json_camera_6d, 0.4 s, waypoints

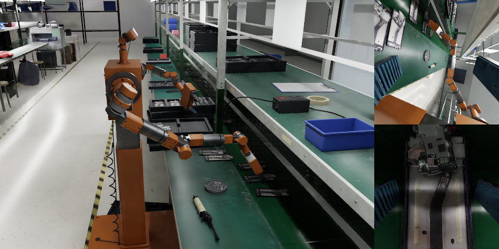R 405 287 1825, 49 79 36, 15 33 -93, 87. L 59 -116 2101, 46 61 -65, 21 -78 -58, 87. Camera 899, 0 -94 -34
{"right": {"position": [0.405, 0.287, 1.825], "rotation": [0.856, -0.514, -0.049, 0.147, 0.335, -0.931], "gripper": 0.087}, "left": {"position": [0.059, -0.116, 2.101], "rotation": [0.861, -0.137, 0.490, 0.208, -0.784, -0.585], "gripper": 0.087}}

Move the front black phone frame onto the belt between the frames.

{"right": {"position": [0.401, 0.266, 1.814], "rotation": [0.857, -0.513, -0.050, 0.146, 0.335, -0.931], "gripper": 0.088}, "left": {"position": [0.060, -0.118, 2.101], "rotation": [0.860, -0.140, 0.490, 0.207, -0.782, -0.588], "gripper": 0.088}}
